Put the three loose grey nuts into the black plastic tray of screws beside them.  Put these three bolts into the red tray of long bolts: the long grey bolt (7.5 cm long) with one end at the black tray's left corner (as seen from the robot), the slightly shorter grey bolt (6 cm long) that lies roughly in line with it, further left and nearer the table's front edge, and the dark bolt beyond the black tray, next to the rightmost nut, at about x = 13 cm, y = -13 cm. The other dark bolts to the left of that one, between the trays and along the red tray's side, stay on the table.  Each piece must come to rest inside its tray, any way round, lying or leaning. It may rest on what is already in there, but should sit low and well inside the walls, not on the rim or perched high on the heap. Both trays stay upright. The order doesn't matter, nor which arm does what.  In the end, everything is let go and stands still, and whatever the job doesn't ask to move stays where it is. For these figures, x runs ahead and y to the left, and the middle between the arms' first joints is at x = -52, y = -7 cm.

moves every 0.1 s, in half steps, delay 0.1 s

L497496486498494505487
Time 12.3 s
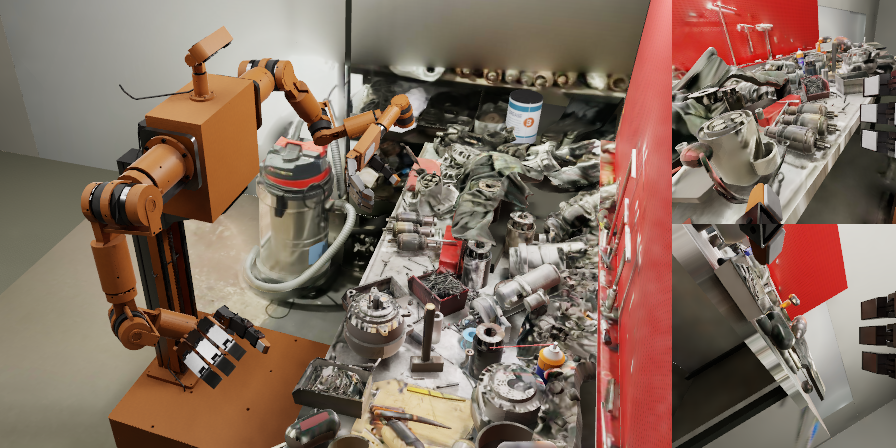C534 R446794543587536467534502594114e362792576 L541791738588536469479469407121e484775794

R497504499 L496494476495488510487
R497504499 L495488457488482515491e478514497
L493486445486476520488e470518494
L493486439485474523490
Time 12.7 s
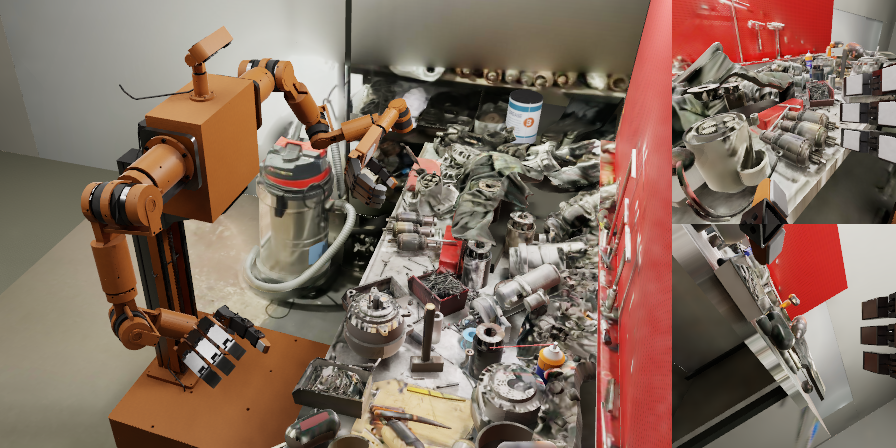C534 R446794544587536467534502594114e363792576 L540788730587543475492462408096e481778791

L489488436485474523489
L489490436485474523492
L489494436487474522490
L492496437487474522492
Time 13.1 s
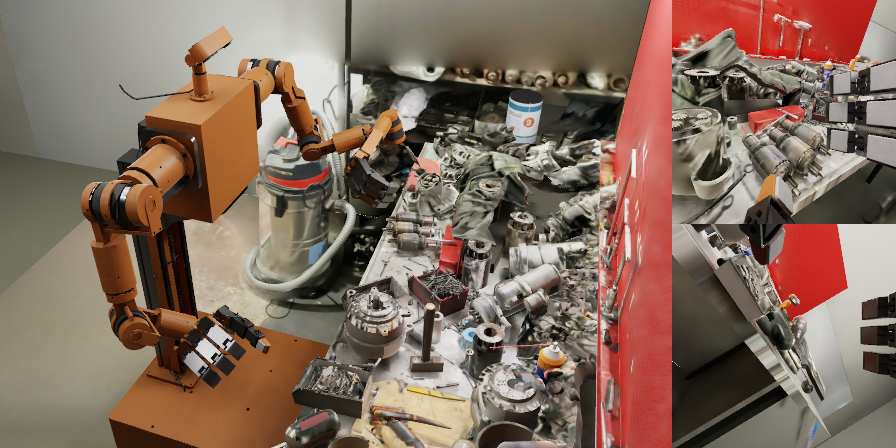C534 R446794544587536467534502594114e363792576 L538786715582555486517453413075e473784782

L489500436487476522490
L489504436487476522494
L492506437487474522492
L492510437487474522495
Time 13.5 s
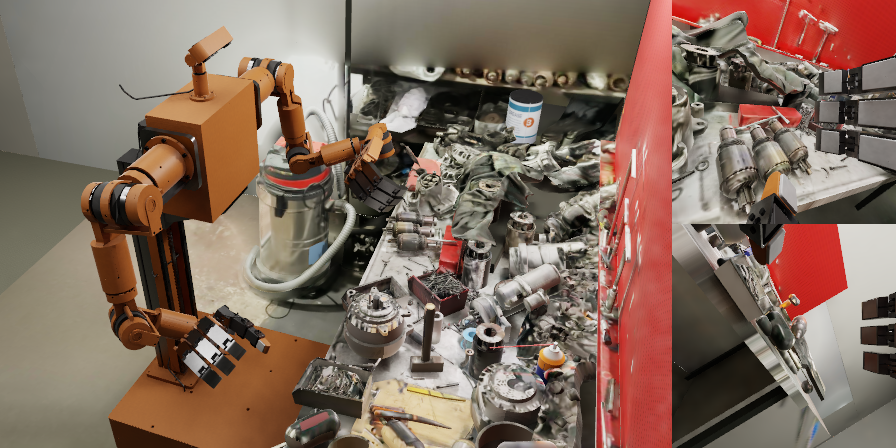C534 R446794544587536467534502594114e363792576 L536785701574567493540449424056e463789769

L490512438487476522493
L490516438489478521495
L490518438489478521495
L490522438489476521496
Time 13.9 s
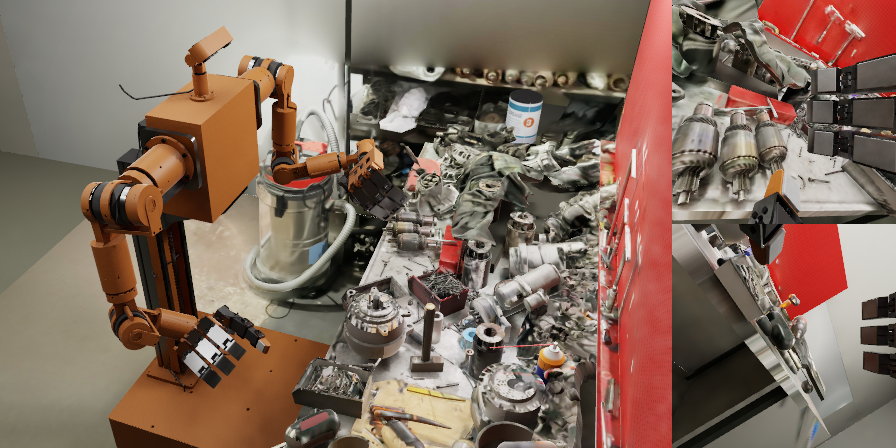C534 R446794544587536467534502594114e363792576 L534787686563577497559449438043e450791755

L487526436489476521495
L486530433487476522496
L487530430487476522495
L485536431487476524496e435482475
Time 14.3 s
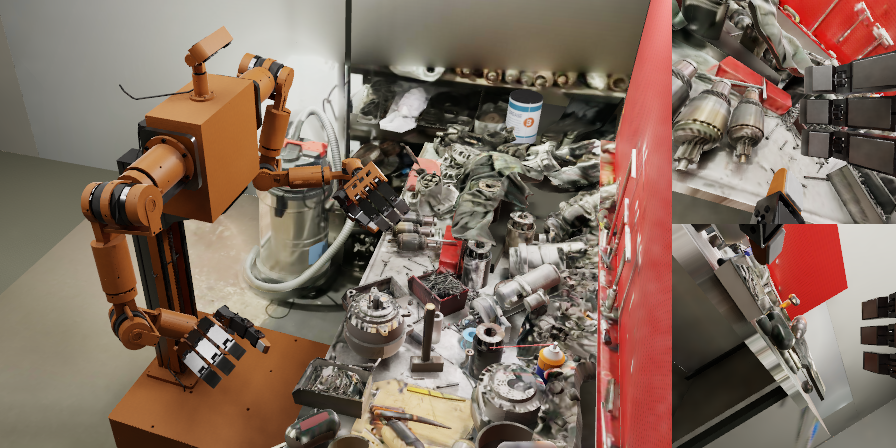C534 R446794544587536467534502594114e363792576 L531791671552586499576454455032e435788740

L486544433487476524495e440482486
L488554449490480519500
L488558462491486516500
L492554479495492510500e490502514
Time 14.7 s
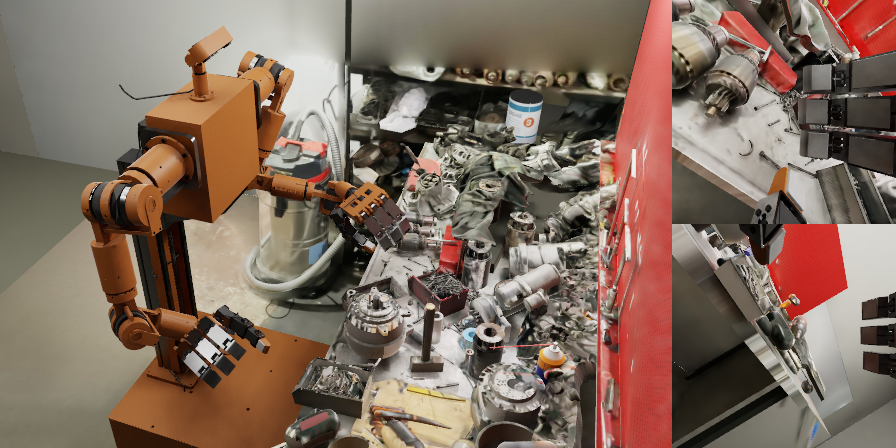C534 R446794544587536467534502594114e363792576 L529799657539592498588462471027e424783734

L497548492498496507500e500514536
L498536501
L499526504
L498516505e501510527
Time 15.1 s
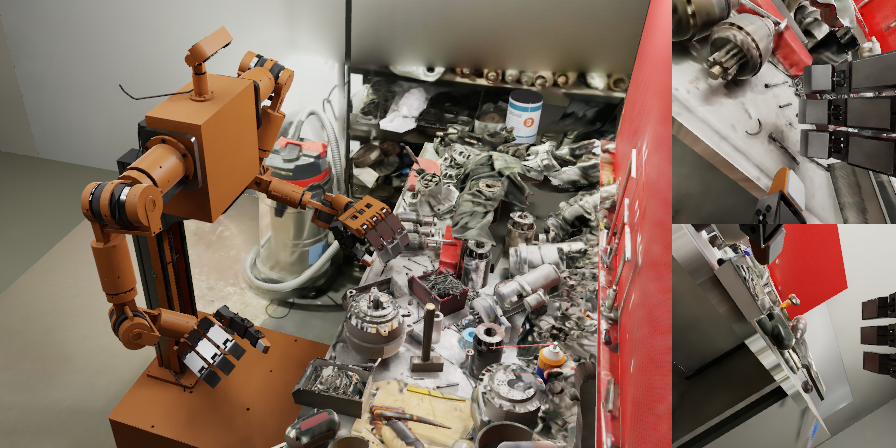C534 R446794544587536467534502594114e363792576 L528808654535594497590466474027e423784736

L500504506e501510527
L500506506
L500506506
L500506506
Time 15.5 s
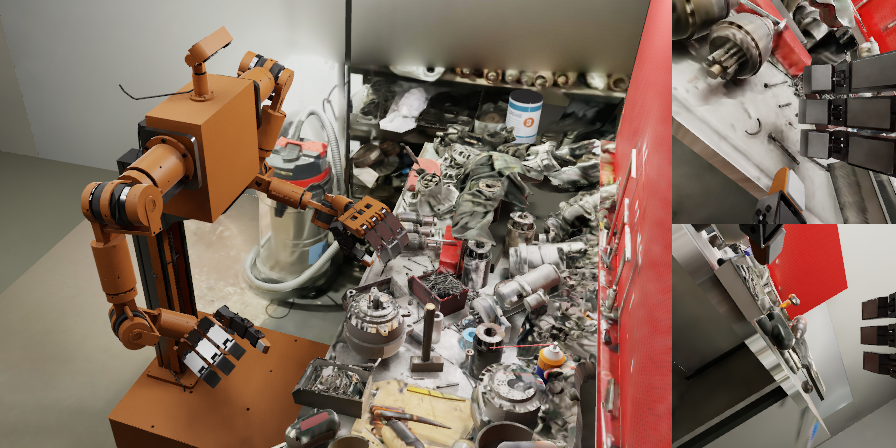C534 R446794544587536467534502594114e363792576 L528808654535594496590465474027e424785738

L500508506
L499504503
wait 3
L516502498
L533502492
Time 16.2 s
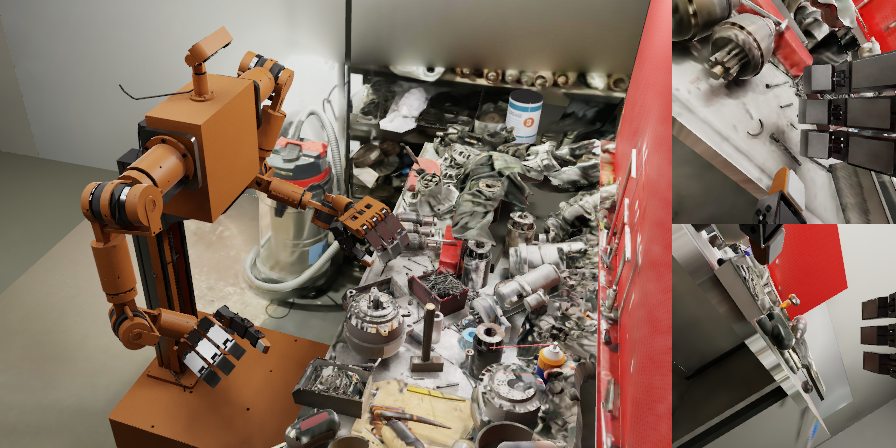C534 R446794544587536467534502594114e363792576 L529809654535594497590465474027e425785739

L545500490e554516521
L549500489499502498500e563516528
L540506494
L530510493
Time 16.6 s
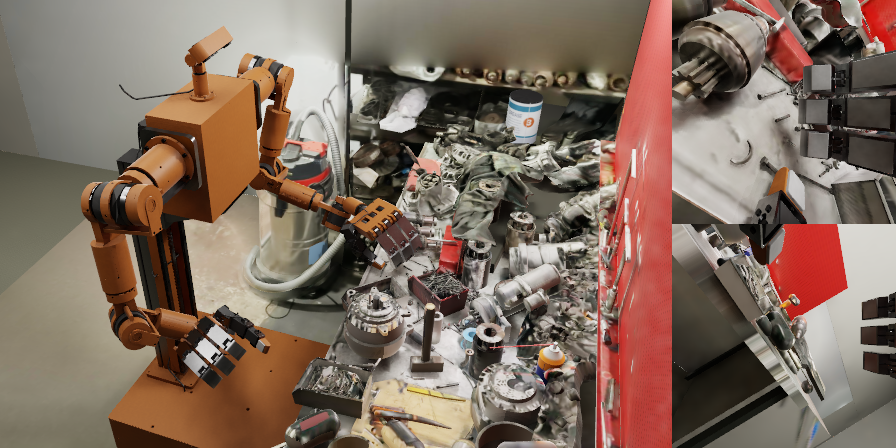C534 R446794544587536467534502594114e363792576 L537809652535594496590465474027e435787741

L515514495
L504516499e515506518
L500510500e509506520
L501504502
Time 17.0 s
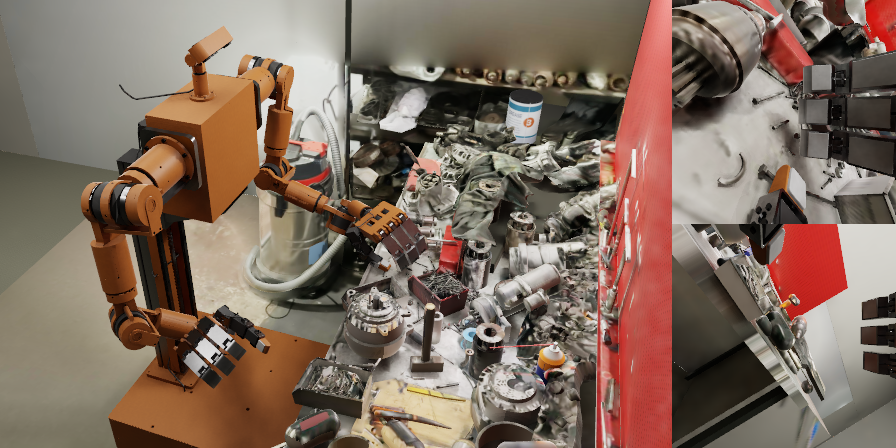C534 R446794544587536467534502594114e363792576 L540811651536593495590464474027e439788742

hold
hold
L490500502
L478498504503498501500
L469498503501496502500
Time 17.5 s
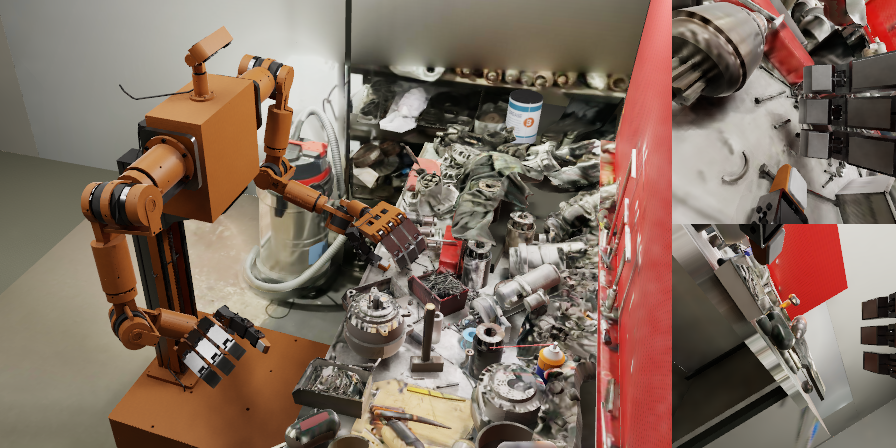C534 R446794544587536467534502594114e363792576 L539811652536593496590464474027e438788743

L467502502500496500500
L467504502500496500500e468500522
L467502503e470502528
L482488502
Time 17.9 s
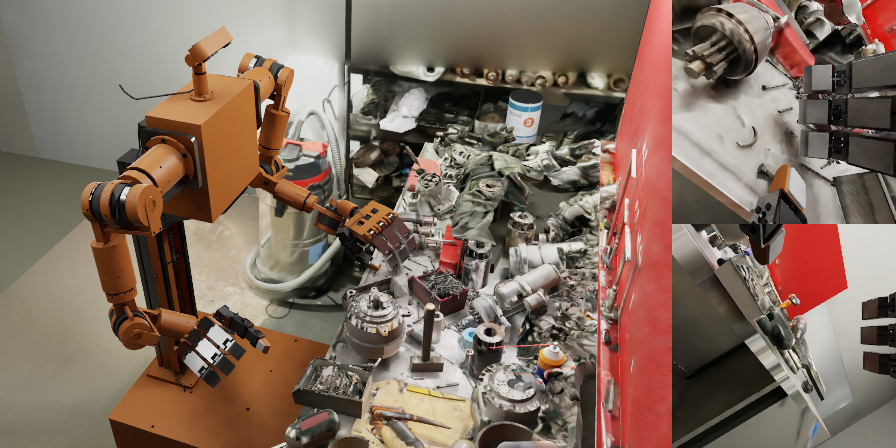C534 R446794544587536467534502594114e363792576 L532811652536593497590464477027e431788745

L496474501
L485486512502494499506
L468500522502490499506
L463508522499492503508e454494525
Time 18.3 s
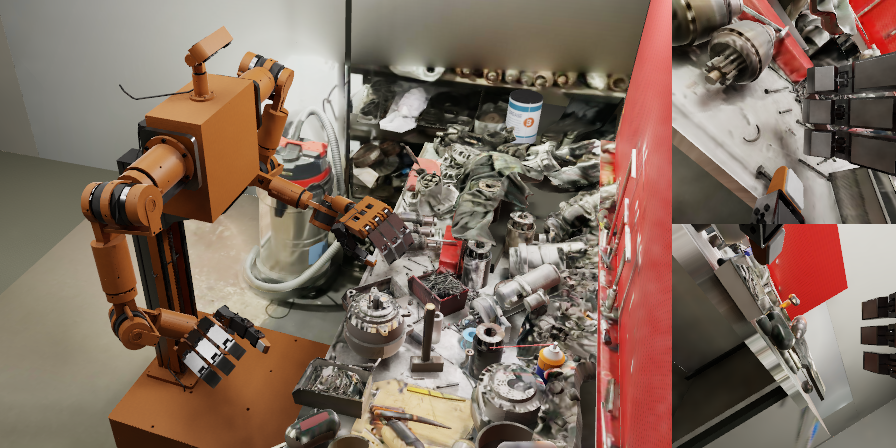C534 R446794544587536467534502594114e363792576 L529808655536593499591464479033e426787748

L467510521499494503509e463496528
L481504511
L495502504
hold
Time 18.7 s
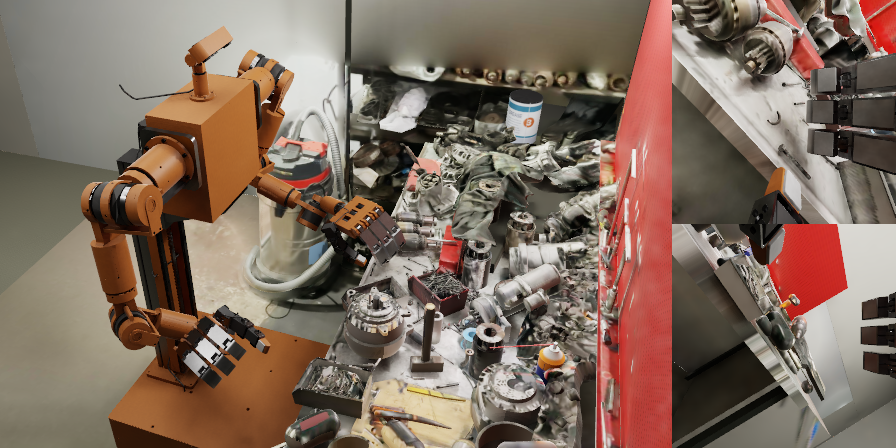C534 R446794544587536467534502594114e363792576 L523810658535594500592466482041e418786751

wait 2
L499508498
L500516500
L500516500
L500516500
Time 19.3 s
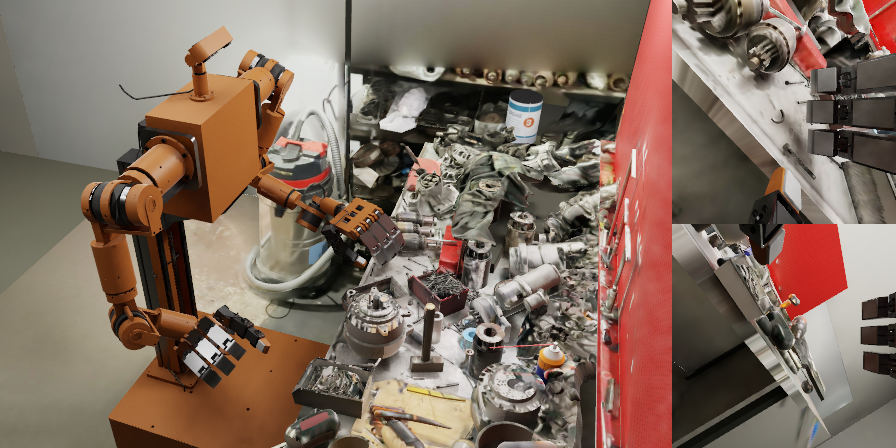C534 R446794544587536467534502594114e363792576 L523812658535594500592466482041e419786751

L500512500e507504514
L500506500e509506520
L500502500500500500490
L500502500500500500490
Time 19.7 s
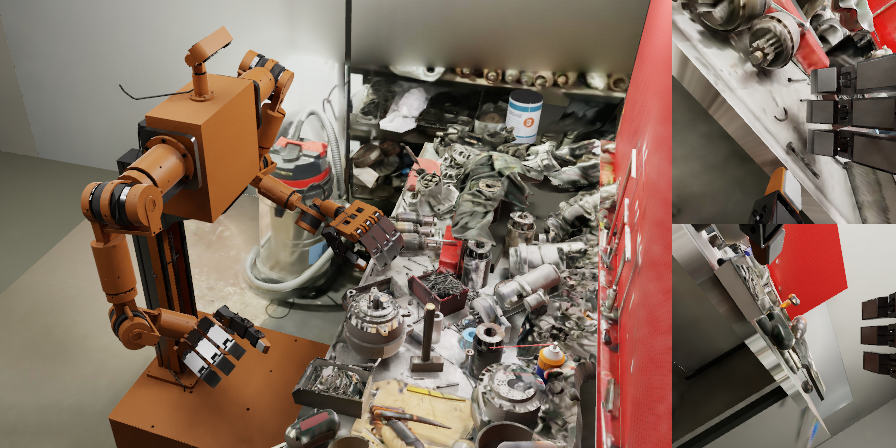C534 R446794544587536467534502594114e363792576 L524814658535594500592466483035e420787752

L500504500500500500495
L500504500500500500493
L500504500500500500494
L500504500500500500493e505504515
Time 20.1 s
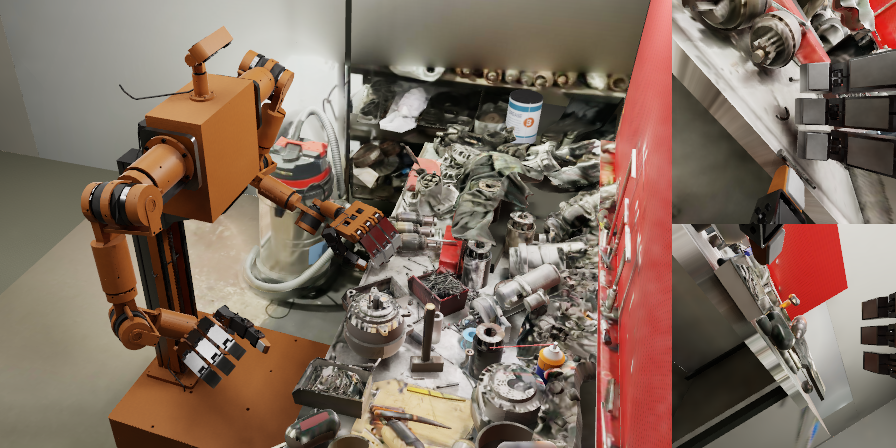C534 R446794544587536467534502594114e363792576 L524814658535594500592465483019e420787753

L500504500500500500496e508504516
L500506500500500500495
L500504500
hold
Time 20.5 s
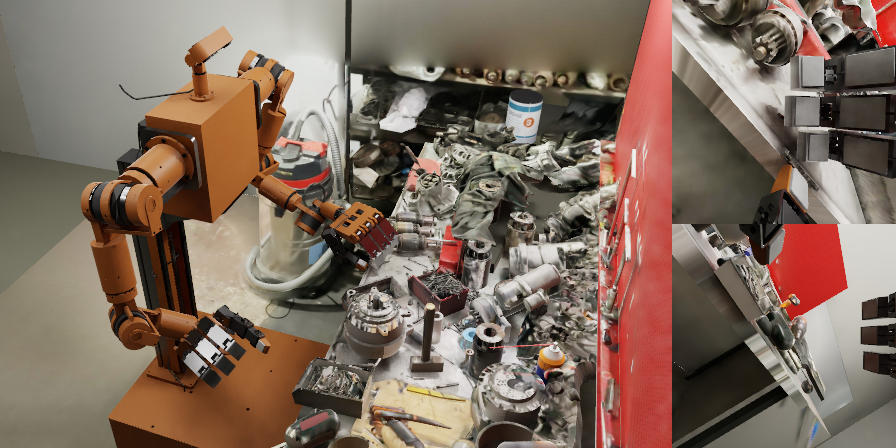C534 R446794544587536467534502594114e363792576 L524815658535594500592465483008e421787754

L500484500
L500466500
L500462500
L498464501
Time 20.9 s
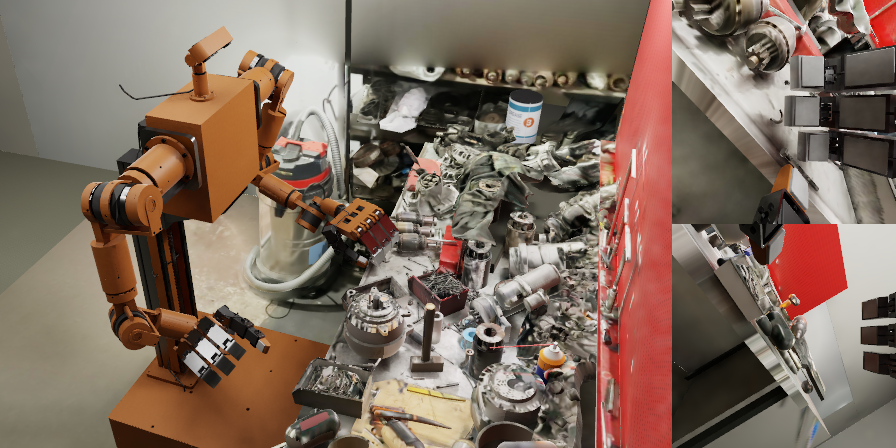C534 R446794544587536467534502594114e363792576 L524811657535594500592466483008e421787755

L501482502
hold
hold
hold
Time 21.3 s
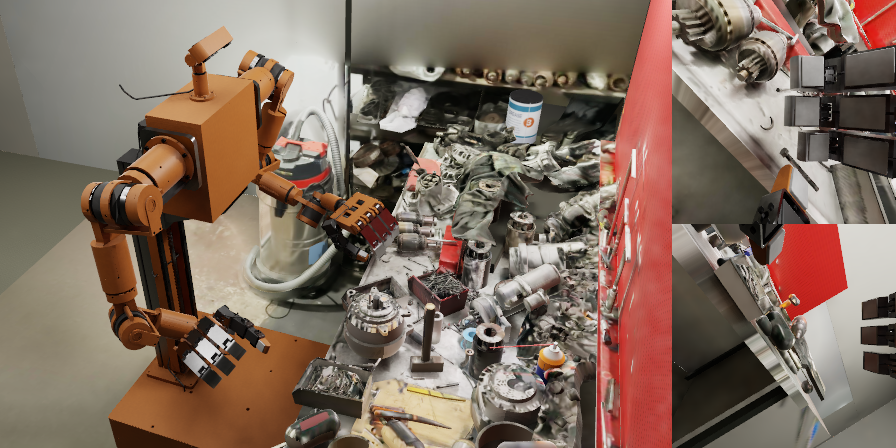C534 R446794544587536467534502594114e363792576 L524807658536593500592465483008e423788757

hold
L507486489506508498500
L516472479509516497500
L534460471515524495500
L545452460519530493500
L557454462519528489500
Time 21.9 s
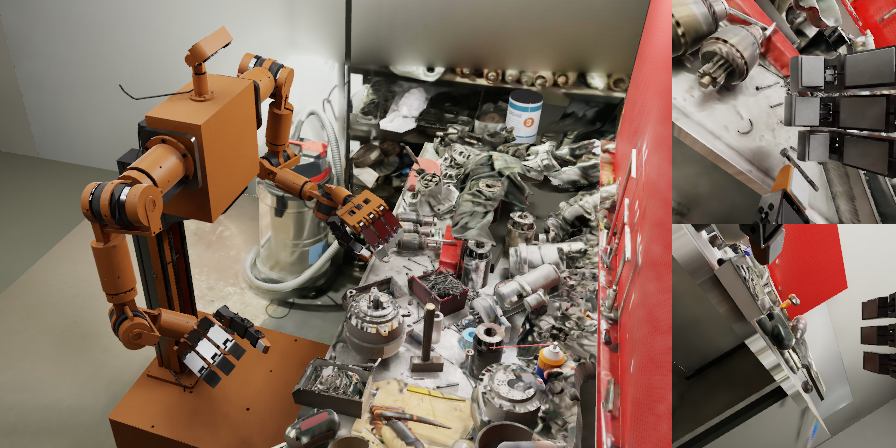C534 R446794544587536467534502594114e363792576 L527801652535594502588467466008e440790764

L557460464517526489500
L560468465516524492500
L562474465514522493500
L565484468512520493500
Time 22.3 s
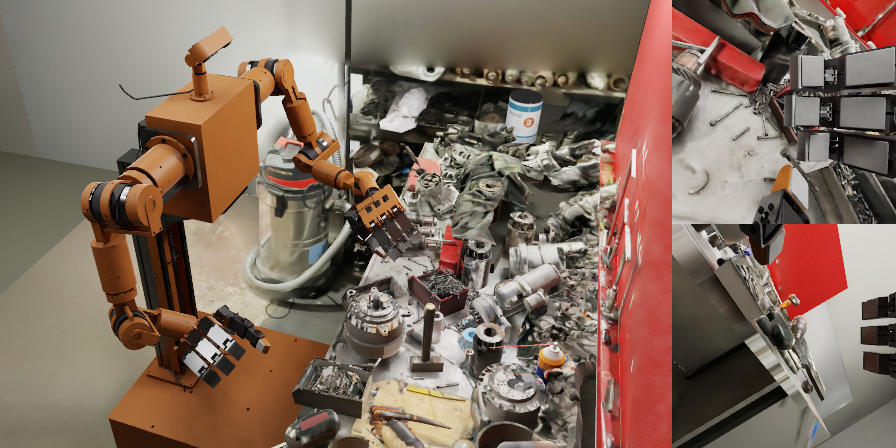C534 R446794544587536467534502594114e363792576 L538794644541591506578469446008e472784765

L566490470511518496500
L579500465511520496500
L591502456511522496500
L574506463510518498500
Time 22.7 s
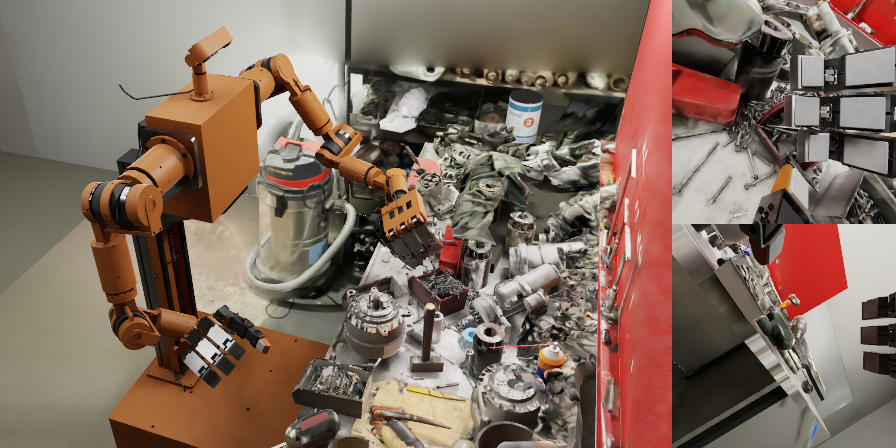C534 R446794544587536467534502594114e363792576 L554796637545589509568473432008e491773754

L556508471506514498500
L528520483504508499500
L505528492
L499528496
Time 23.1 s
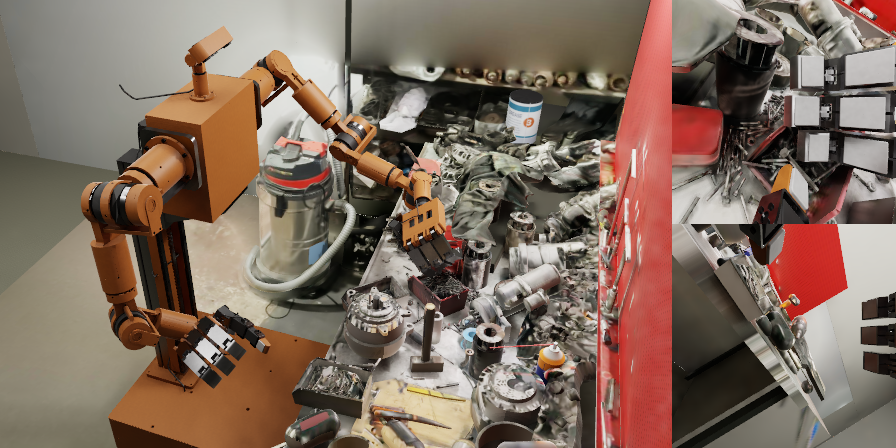C534 R446794544587536467534502594114e363792576 L565800633547588509562475426008e501760741

L499522498
L500512500
hold
hold
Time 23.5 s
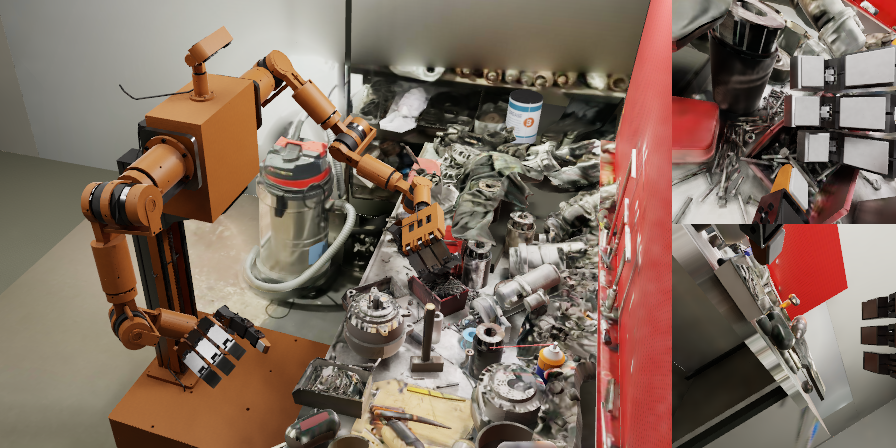C534 R446794544587536467534502594114e363792576 L565802632547588509561474425008e501759739

hold
L500500500500500500509
L500500500500500500509
hold
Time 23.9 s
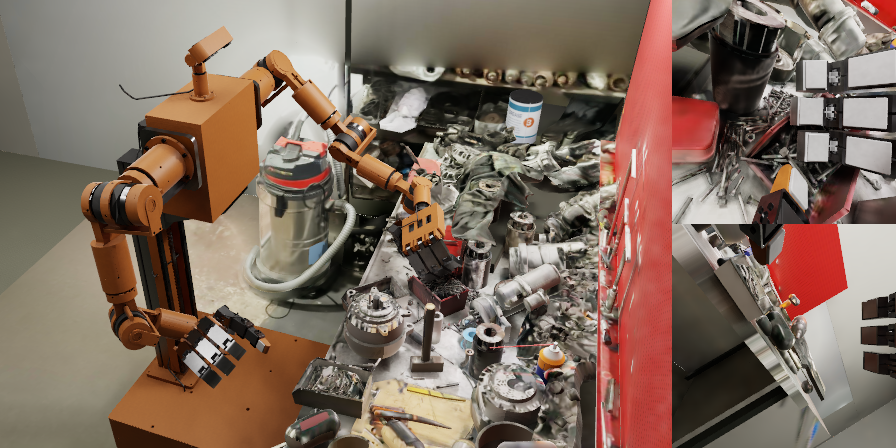C534 R446794544587536467534502594114e363792576 L564802632547588509561475425015e501760739

hold
hold
hold
hold
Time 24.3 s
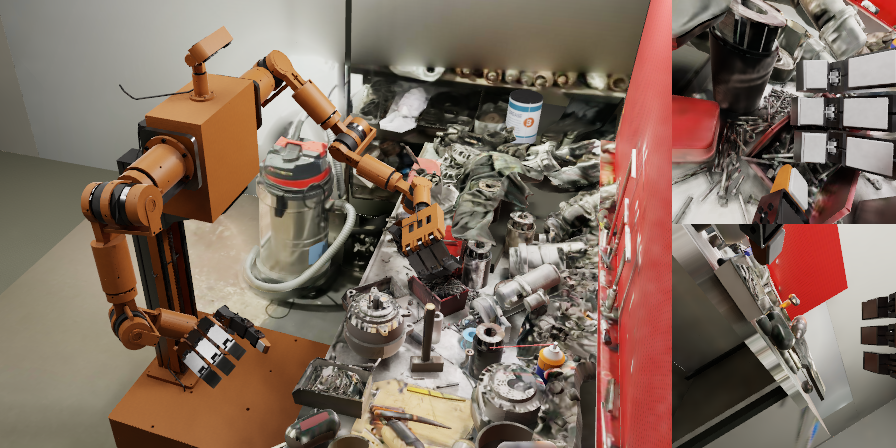C534 R446794544587536467534502594114e363792576 L564803632547588509561475425015e501760739

L500498500
L500494500
L500492500500500500507
L500490500500500500507
L498480505
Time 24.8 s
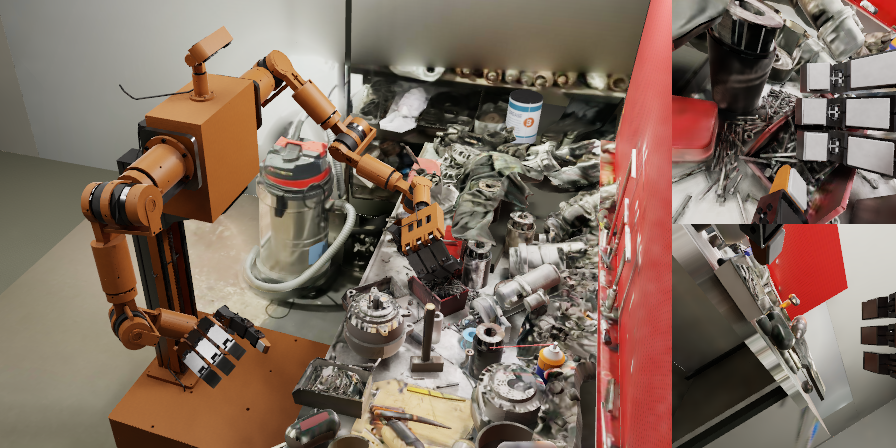C534 R446794544587536467534502594114e363792576 L564802632547588509561475425021e501760740

L495470510
L490466514497496499500
L485462518496492499500
L473472520492480501500
